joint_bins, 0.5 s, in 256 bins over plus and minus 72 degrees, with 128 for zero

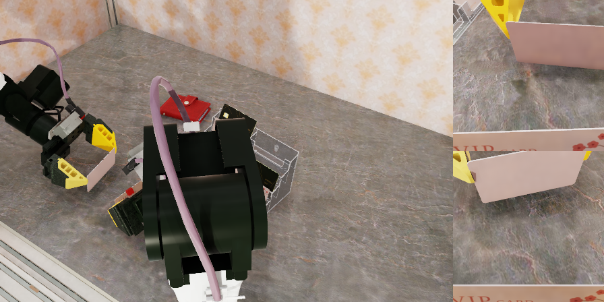R joints 40 102 37 30 -36 -23, 243 28 53, 12 87 -47, 99 -13 0, 85. L joints 3 95 31 -2 68 68, 257 145 58, 12 -93 -35, -99 -11 -5, 85. Camera -122 -392 652, 62 40 -68, 54 -84 0

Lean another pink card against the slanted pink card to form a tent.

128 128 128 128 128 128 223 128 128 129 128 128 129 224
